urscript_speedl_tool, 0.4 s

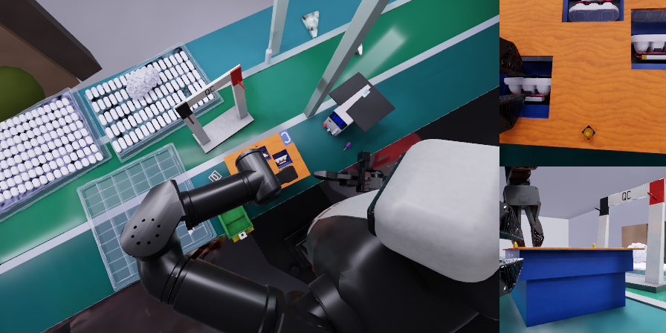R 274 814 126, -99 0 16, 0 100 0, 19. L 17 819 78, -6 99 14, 43 15 -89, 19. Camera 927, 0 98 19, 100 0 0

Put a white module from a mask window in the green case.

speedl(in_tool([0.000, 0.000, 0.000, 0.00, 0.00, 0.00]), a=5) # right
rq_move(199) # right
speedl(in_tool([0.002, 0.001, 0.000, 0.00, 0.01, 0.00]), a=5) # left
rq_move(255) # left
